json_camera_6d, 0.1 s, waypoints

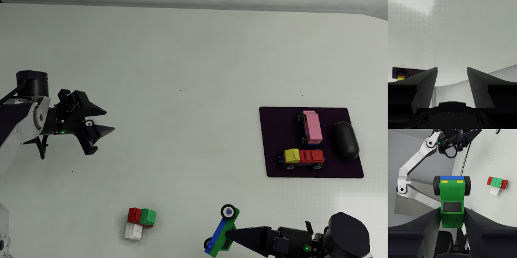R 70 192 662, -98 -13 16, 12 24 96, 31. L -207 -18 860, 59 -2 81, -49 -80 34, 46. Camera 885, 1 -46 -89
{"right": {"position": [0.070, 0.192, 0.662], "rotation": [0.162, -0.962, 0.219, 0.123, 0.240, 0.963], "gripper": 0.031}, "left": {"position": [-0.207, -0.018, 0.860], "rotation": [-0.642, 0.597, 0.482, -0.489, -0.802, 0.343], "gripper": 0.046}}

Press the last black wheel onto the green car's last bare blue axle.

{"right": {"position": [0.069, 0.193, 0.662], "rotation": [0.162, -0.964, 0.212, 0.125, 0.233, 0.964], "gripper": 0.017}, "left": {"position": [-0.231, -0.024, 0.874], "rotation": [-0.645, 0.575, 0.503, -0.466, -0.818, 0.337], "gripper": 0.046}}
